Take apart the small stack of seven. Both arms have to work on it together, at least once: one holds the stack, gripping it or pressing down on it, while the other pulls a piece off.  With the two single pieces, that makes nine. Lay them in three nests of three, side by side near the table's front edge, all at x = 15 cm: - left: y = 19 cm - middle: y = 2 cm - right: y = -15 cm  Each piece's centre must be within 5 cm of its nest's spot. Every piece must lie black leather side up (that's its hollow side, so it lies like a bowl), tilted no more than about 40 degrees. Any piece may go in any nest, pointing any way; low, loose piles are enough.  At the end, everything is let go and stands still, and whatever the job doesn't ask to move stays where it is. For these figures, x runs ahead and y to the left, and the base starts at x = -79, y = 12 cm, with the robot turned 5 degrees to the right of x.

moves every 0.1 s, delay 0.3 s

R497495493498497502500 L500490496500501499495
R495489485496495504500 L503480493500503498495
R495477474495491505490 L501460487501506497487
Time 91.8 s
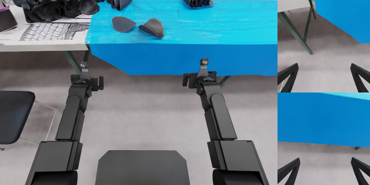C560 R571626353506551586599487500099e579606234 L436631350491555583599514502099e431605233

R495471465493488506490 L500449482501507496490
R498466463493488505487 L498441481503506497484
R496464465494488506493 L501440482503507496490
R493464465494487506489 L502441481503507496485
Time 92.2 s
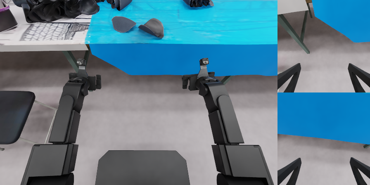C560 R566623346491559580599496513092e582605231 L437623346498558581600509497087e429605231

R494466464493487506493 L499442481503506497491
R494467464493488506489 L501443480503507496485
R494468465494488506493 L501443481503507497490
R492469464493487506489 L499441482503507497484
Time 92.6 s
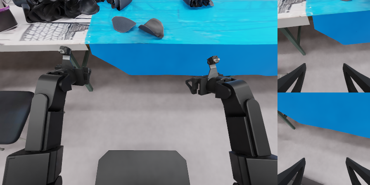C560 R561611331469567567594511533076e591603225 L437602339509558581599501488067e422603228

R493470463492487505493e538479494 L501438483503507497490
R493469464493488506489e543475496 L499435486505506498485
R491472461492485504493 L501436485505507497490e465477517
R487473461492485506489 L500441484504506497485e459472516
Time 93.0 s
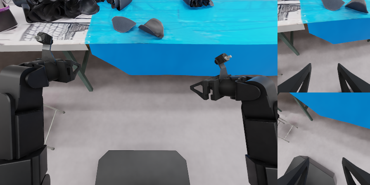C560 R556599317449569551584527547062e598599223 L438584330522559578597492478046e415599228

R486471463493486507493e532475500 L499444483504506500491
R493476471494490504489e537470501 L504460489504505499492
R498487476496491499494 L503475495504502500500e477480504
R493489483497494503500 L502488497e472476497
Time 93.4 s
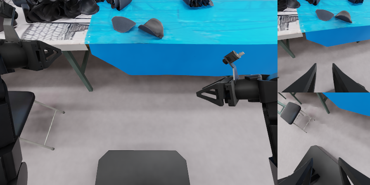C560 R551588303432567530569544558047e610592223 L437563324532556576595485471027e403591233

R493491486497495502500e520480502 L502494495500503504500
R495492489498496502500e526473504 L507495496500503500500
R501496488498495498500 L507496497e483484497
R499495492498497500500 L506496497e478478494
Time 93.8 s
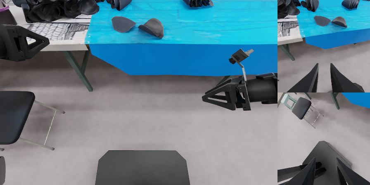C560 R548581295425564519559552562038e620583223 L436553322534553577594486469022e393583235

R496494492498497501500e516480504 L502500496500503504500
R496494492499497501500e521473505 L505502497
R501495491499496498500 L506505497e488486495
R498494495 L505505497e485482494
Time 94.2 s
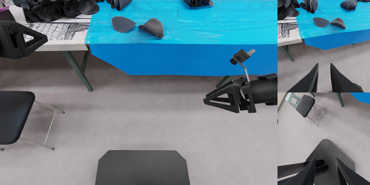C560 R548580292425564514557553563038e626577224 L436551322535552578594485468022e388578234

R497495498e509487505 L503507495498501504500
R498496500e509487505 L506504496
R502498498 L507504496
R500497500 L506503497
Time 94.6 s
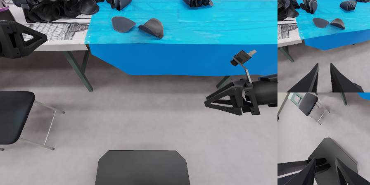C560 R547579290424564511555555563038e631570225 L436551322535552578593485468022e384573233

R499498499 L506503497
R499498499 L506503497
R499498499 L506503497
R499498499 L506503497
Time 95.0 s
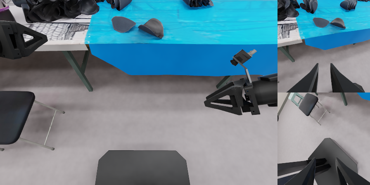C560 R548579289424565510555554563038e633567226 L436551322535552578594486468022e383572233

R499498499 L504502498
R499498499 L502502499
R500498500 L501502499
L501502499
hold
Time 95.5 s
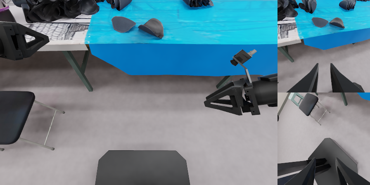C560 R547578289424564510555554564038e633567226 L438551321536552578593486467022e384573233

hold
B505500501
B510500501
B515500501
B519499501
B520499501
B520499501
B520499501
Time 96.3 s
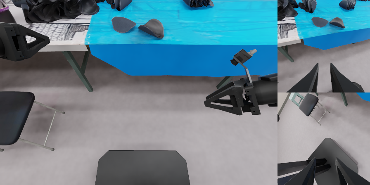C560 R549580289424564511555554564038e635569225 L440554321536552577593486466022e385575233

B520499501
B520499501
B520499501
B520498501
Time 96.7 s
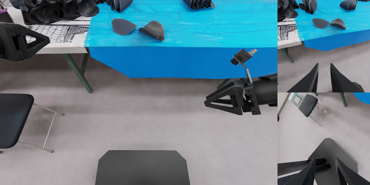C561 R548580290424564512556554563038e633569225 L439553323537552577593486465022e384574236

B520498501
B521498501
B521498501
B521498501
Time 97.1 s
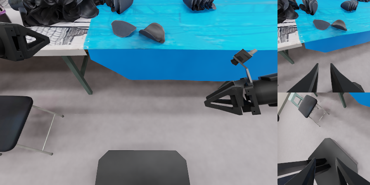C559 R548578291424564510554554564038e634567228 L438552322536552577593486467022e385573233

B521498501
B520498501
B520498501
B520498501
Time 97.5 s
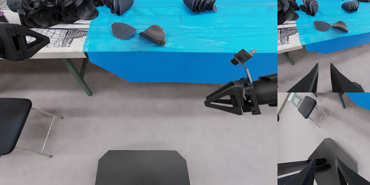C560 R548580290424564511555554563038e633569226 L439554323537552577593486465021e384575235

B520498501
B520498501
B520498501
B520498501
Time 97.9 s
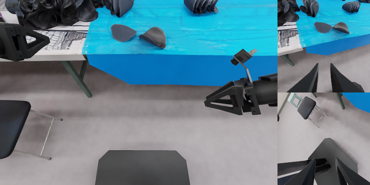C560 R547578290424564510555554564038e633567227 L438551322536552577593486466021e384572234

B520498501
B520498501
B520498501
B521498501
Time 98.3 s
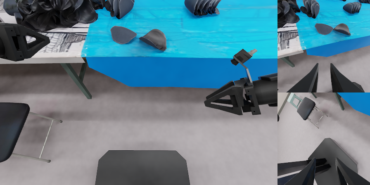C560 R551580286424564511555554564038e636569223 L441554319536552577593486466021e387575230

B521498501
B521498501
B520498501
B520498501
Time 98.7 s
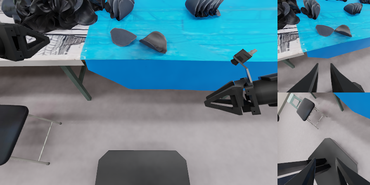C559 R548577291424564510555554564038e634566228 L439550324536552577593486466021e385571235

B520498501
B520498501
B520498501
B520498501
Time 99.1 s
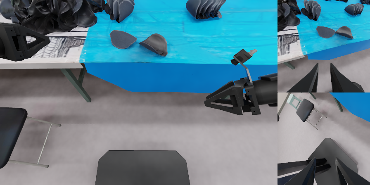C560 R548578289424564511555554563038e633567225 L439552322537552577593486466021e384573234

B520498501
B520498501
B521498501
B521498501
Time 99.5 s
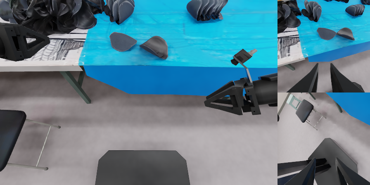C560 R549580288424564511555554563038e634569224 L440554321537552577593486465021e385575233

B521498501
B520498501
B520498501
B520498501
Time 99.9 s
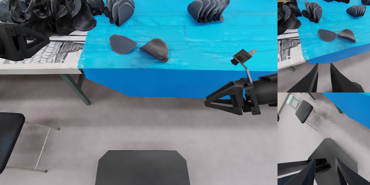C560 R547579293424564511555554563038e632568229 L438553326537552577593486465021e382573238

B520498501
B520498501
B520498501
B520498501
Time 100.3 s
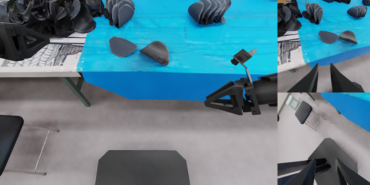C560 R548579288424564511555554563038e634568224 L439553321537552577593486465021e384574233

B520498501
B521498501
B521498501
B521498501
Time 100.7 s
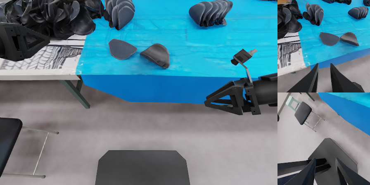C560 R548580288424564511555554563038e634569225 L439554321537552577593486466021e385574233

B520498501
B520498501
B520498501
B520498501
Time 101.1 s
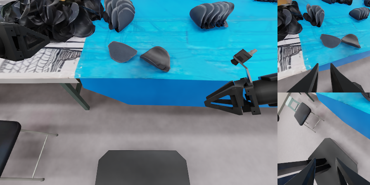C560 R545579290424564510555554564038e631568227 L436553322536552577593486466021e382574233

B520498501
B520498501
B520498501
B520498501
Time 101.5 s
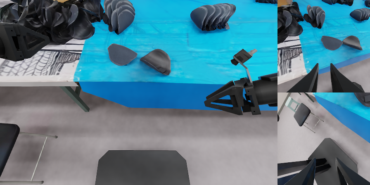C560 R549580290424564511555554564038e634569226 L439554322536552577593486466021e385575234

B520498501
B521498501
B521498501
B521498501
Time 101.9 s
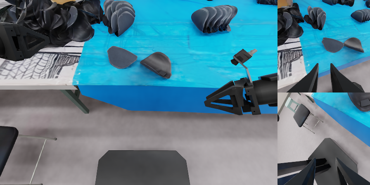C560 R551581291424564510555554564038e637570228 L442555323536552577593486466021e387576235

B520498501
B520498501
B520498501
B520498501
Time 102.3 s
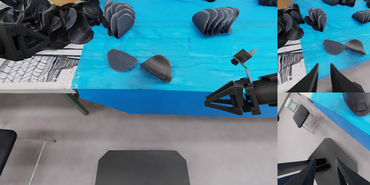C561 R547578287424564511555554563038e633567224 L438552320536552577593486466021e383573232

B520498501
B520498501
B520498501
B520498501
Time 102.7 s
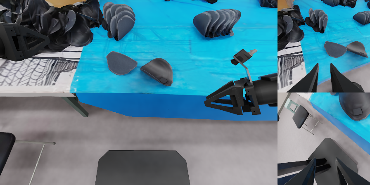C560 R545579291424564511555554564038e630568227 L435553323536552577593486466021e381574235

B520498501
B521498501
B521498501
B521498501
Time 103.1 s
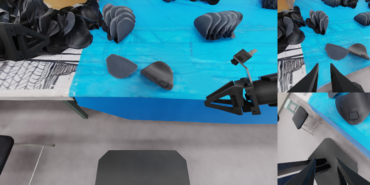C559 R550579289424564512556554562038e634568223 L441552323538552576592486464021e385573236

B520498501
B520498501
B520498501
B520498501
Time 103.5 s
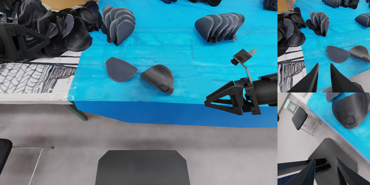C560 R549575290424564511555554563038e634564226 L440549323537552577593486466021e385570235

B520498501
B520498501
B520498501
B520498501
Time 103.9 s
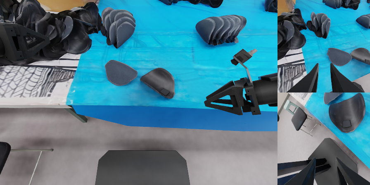C560 R544575290424564510555554564038e630564227 L434549322536552577593486466021e380570233

B520498501
B521498501
B521498501
B521498501
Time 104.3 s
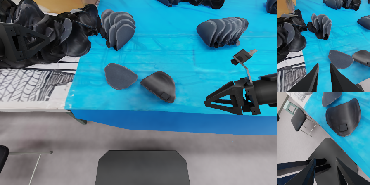C559 R548578290424564511555554563038e634567226 L439552323536552577593486466021e384573235

B520498501
B520498501
B520498501
B520498501
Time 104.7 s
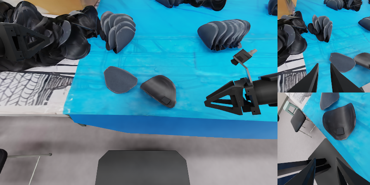C559 R547578291424564510555554564038e633568228 L437552323536552577593486466021e383573234

B520498501
B520498501
B520498501
B520498501
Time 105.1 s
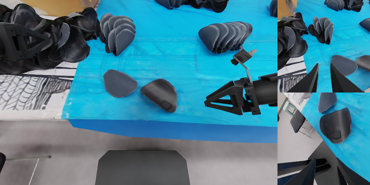C559 R549578291424564511555554563038e634567227 L440552324537552577593486465021e385573236

B520498501
B521498501
B521498501
B521498501
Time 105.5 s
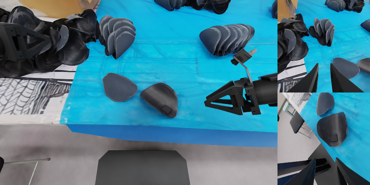C560 R547579290424564511555554563038e632568226 L438553323537552577593486465021e383574235

B520499501
B520499501
B520499501
B520499501
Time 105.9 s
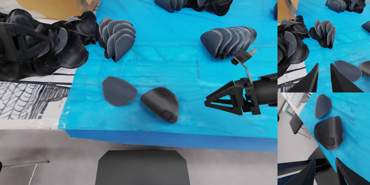C560 R547577293424564510554554564038e633566230 L438550325536552577593486467021e384571236

B520499501
B520499501
B520499501
B520499501
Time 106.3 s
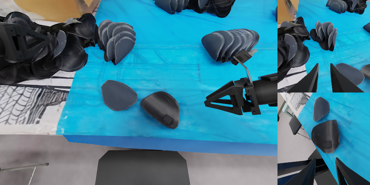C561 R546582289424564512556554563038e631571224 L437556323537552577593486465021e381577235

B521499501
B521499501
B516499501
B510499501
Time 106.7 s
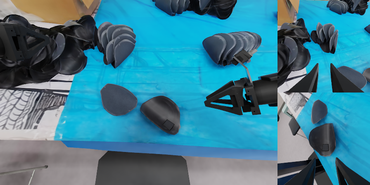C559 R544576292424564510554554564038e630565230 L434549323535552578593486467021e381570235

B505499501
hold
hold
hold
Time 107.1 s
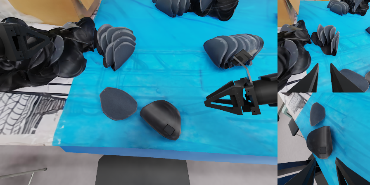C559 R545578289424564512556554563038e630567225 L436552323537552577593486465021e381573235

R494507503499498499491
R489515505497496498491
R481523510496494498495e494505531
R479526514496494499500e493505534
R485524512496494497500
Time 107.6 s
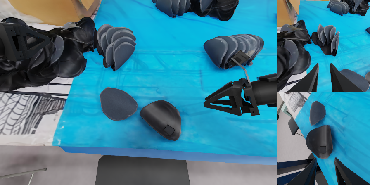C559 R544580288426567508555554564029e630567228 L436552323537552577593486465021e381573235

R488520510497497499500
R487517508498498500500
R489515506e497499516
R490511507499499500500e500494517
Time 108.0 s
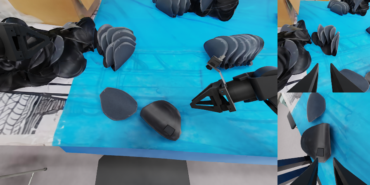C559 R538588292427569500552555566029e628568236 L436552323537552577593486465021e381573235

R497511504498498498500
R499510505
R499507504
R497506504500499499500e500496509
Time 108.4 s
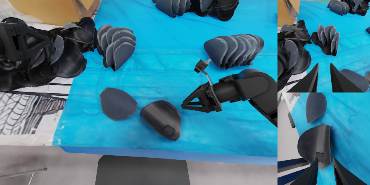C559 R534593293427569496550556566029e626570241 L436552323537552577593486465021e381573235

R496507505e500496511
R497508505
R501507505499500499500
R501505504
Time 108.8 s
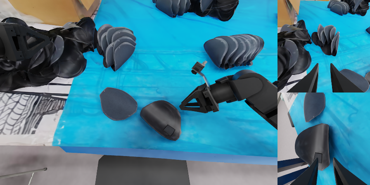C559 R533594293428569495549557566029e626569243 L436552323537552577593486465021e381573235

R500502504
R499501503
R499501503
R499501503
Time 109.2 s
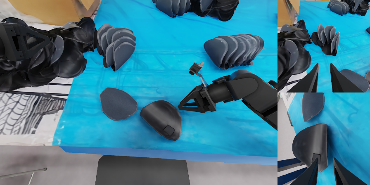C559 R533596293428569494549556566029e626569244 L436552323537552577593486465021e381573235

R499501503
R499501503
R499501503
R500501503
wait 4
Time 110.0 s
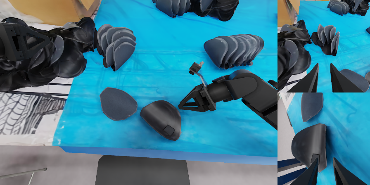C559 R533596294428570495550556566029e626569245 L436552323537552577593486465021e381573235

R492506500
R485512501
R481515499
R482514499
R485514499
R484515498
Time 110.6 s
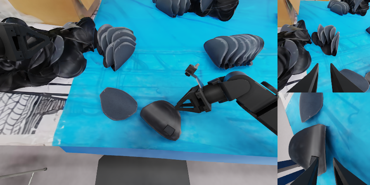C559 R529600294428570494549556567029e623572246 L436552323537552577593486465021e381573235

R489510497499500500471
R496506497499500500471
R500503498499501500485
R500503499
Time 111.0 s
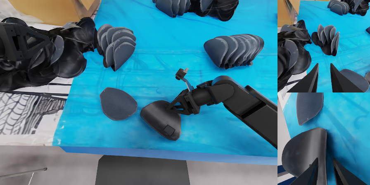C559 R524604294428570494549556567022e620576247 L436552323537552577593486465021e381573235

R500502499e502498501
Re502498501
R505490500500499499499
R509477502
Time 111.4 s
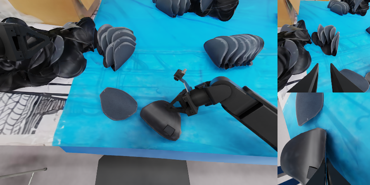C559 R523605294428569494549556566002e619576248 L436552323537552577593486465021e381573235

R521470509503499498499
R529469513505498498499
R529479513505498498499
R522488511504499498499e516476502
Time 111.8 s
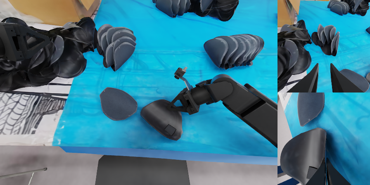C559 R525601295429570492549558565002e620574249 L436552323537552577593486465021e381573235

R516494507e513480502
R516497506
R512499504
R510498503500500499499
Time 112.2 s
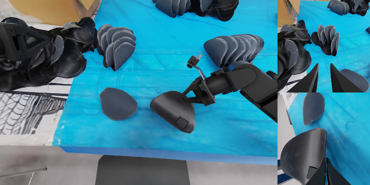C559 R533593298430571494547553570002e626567250 L436552323537552577593486465021e381573235

R511497504
R512496505501500498499e509484502
R512496505e509483502
R511498504
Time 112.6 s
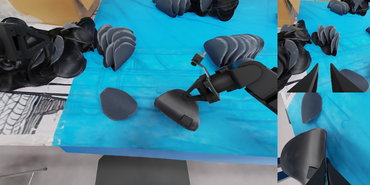C559 R536593299430571493547553571002e628563250 L436552323537552577593486465021e381573235

R505501500
R503501499
R503501499
R503501499
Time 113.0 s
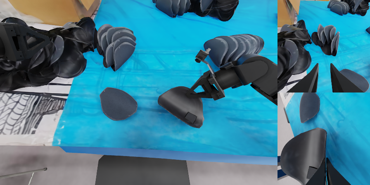C559 R538591301431572494548551572002e630559251 L436552323537552577593486465021e381573235

R503501499
R503501499
R503501499
R503501499
R502501499
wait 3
R509501504501499500499
